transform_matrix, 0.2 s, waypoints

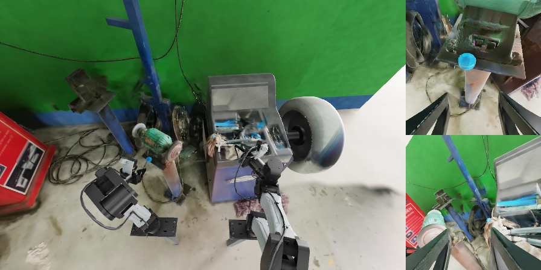R 305 -165 1048, 83 56 0, 50 -74 -44, 46. L 274 361 851, 79 -30 -54, -31 -95 9, 56. Camera -120 -1 1676, 62 1 -79, 3 -100 0
right matrix: 0.247 0.502 0.829 0.305 -0.368 -0.743 0.560 -0.165 0.896 -0.443 0.001 1.048; gripper: 0.046
left matrix: 0.536 -0.305 0.787 0.274 -0.097 -0.948 -0.302 0.361 0.838 0.085 -0.538 0.851; gripper: 0.056

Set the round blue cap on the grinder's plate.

right matrix: 0.247 0.503 0.829 0.305 -0.368 -0.743 0.560 -0.165 0.897 -0.443 0.002 1.048
left matrix: 0.457 -0.342 0.821 0.281 -0.150 -0.939 -0.308 0.368 0.877 0.018 -0.480 0.871
